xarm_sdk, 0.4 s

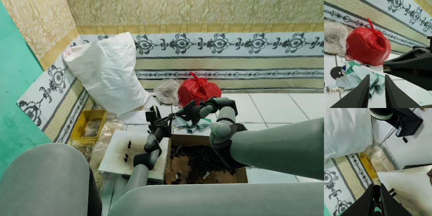R 596 -22 235, 43 73 -53, -49 -30 -82, 9. L 560 29 240, 87 -49 -5, -41 -78 46, 20. Base. Camera 62 60 818, 70 0 -71, -1 -100 -1
right.set_servo_cartesian([596.3, -21.7, 235.0, -122.9, 13.1, -38.8])
right.set_gripper_position(87)
left.set_servo_cartesian([560.1, 28.9, 240.0, 96.3, -62.4, 55.0])
left.set_gripper_position(184)
base.move(0.0, 0.0, 0.0)

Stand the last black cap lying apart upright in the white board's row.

right.set_servo_cartesian([599.5, -15.8, 238.0, -123.0, 13.6, -39.2])
right.set_gripper_position(70)
left.set_servo_cartesian([564.0, 25.5, 239.7, 96.2, -62.4, 55.1])
left.set_gripper_position(181)
